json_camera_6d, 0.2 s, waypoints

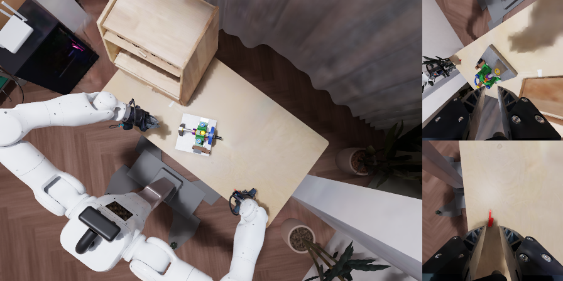R 157 286 1195, -11 -7 99, 67 -74 2, 27. L -250 -84 1071, 66 20 73, -38 -75 55, 21. Camera 1280, 0 -5 -100
{"right": {"position": [0.157, 0.286, 1.195], "rotation": [-0.735, -0.666, -0.127, 0.669, -0.743, 0.023], "gripper": 0.027}, "left": {"position": [-0.250, -0.084, 1.071], "rotation": [-0.655, 0.633, 0.414, -0.377, -0.748, 0.547], "gripper": 0.021}}

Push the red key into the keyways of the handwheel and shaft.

{"right": {"position": [0.161, 0.293, 1.199], "rotation": [-0.705, -0.696, -0.132, 0.700, -0.714, 0.027], "gripper": 0.027}, "left": {"position": [-0.250, -0.083, 1.071], "rotation": [-0.654, 0.633, 0.414, -0.377, -0.747, 0.548], "gripper": 0.021}}
